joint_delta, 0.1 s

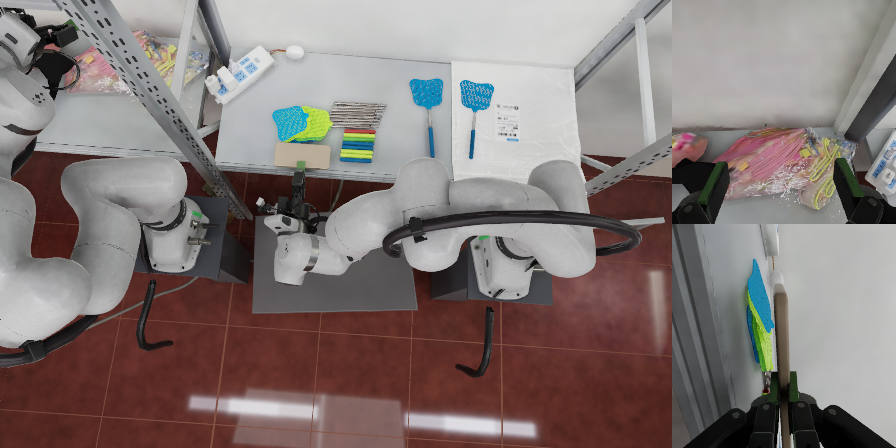R joints 97 59 2 -93 -83 86 64, 179 127 49, 100 0 -3, 3 -1 100, 10. L joints 8 -68 40 -171 4 158 41, 352 684 387, 84 -1 -55, 0 -100 1, 91. Camera -275 4 1257, 23 1 -97, 8 -100 1

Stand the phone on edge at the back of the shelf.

R426342506341489628490490
